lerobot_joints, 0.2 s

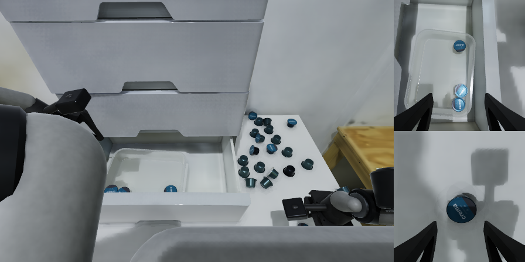R joints -77 77 -118 -127 11 33 -25, 233 -235 65, -1 8 -100, 100 -5 -1, 50. L joints -24 127 -36 -129 46 -25 -61, 339 287 256, 0 -62 -79, -100 -1 1, 56. Torso joints 580. Base. Camera 64 61 589, 70 0 -72, 0 -100 0
{"right_j1.pos": -77.5, "right_j2.pos": 76.7, "right_j3.pos": -117.5, "right_j4.pos": -126.9, "right_j5.pos": 11.2, "right_j6.pos": 33.3, "right_j7.pos": -24.9, "right_grip.pos": 56, "left_j1.pos": -23.6, "left_j2.pos": 126.9, "left_j3.pos": -36.0, "left_j4.pos": -128.6, "left_j5.pos": 46.5, "left_j6.pos": -25.5, "left_j7.pos": -60.8, "left_grip.pos": 63, "t1.pos": 579.7, "forward.pos": 0.0, "left.pos": 0.0, "turn_left.pos": 0.0}

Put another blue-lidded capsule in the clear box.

{"right_j1.pos": -77.2, "right_j2.pos": 76.5, "right_j3.pos": -117.5, "right_j4.pos": -126.7, "right_j5.pos": 11.2, "right_j6.pos": 33.3, "right_j7.pos": -24.7, "right_grip.pos": 57, "left_j1.pos": -23.6, "left_j2.pos": 126.9, "left_j3.pos": -36.0, "left_j4.pos": -128.6, "left_j5.pos": 46.5, "left_j6.pos": -25.5, "left_j7.pos": -60.8, "left_grip.pos": 62, "t1.pos": 579.7, "forward.pos": 0.0, "left.pos": 0.0, "turn_left.pos": 0.0}
